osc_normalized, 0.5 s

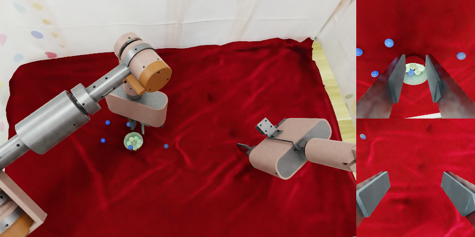R 433 -142 113, 40 30 -87, 61 -79 1, 67. L 496 143 54, -13 6 -99, -38 -93 -1, 24. Camera 258 61 695, 37 -4 -93, -4 -100 2

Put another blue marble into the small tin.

[0.000, 0.000, 0.000, 0.000, 0.000, 0.000, -0.74, 0.404, -0.192, -0.120, -0.134, -0.266, -0.005, 0.36]
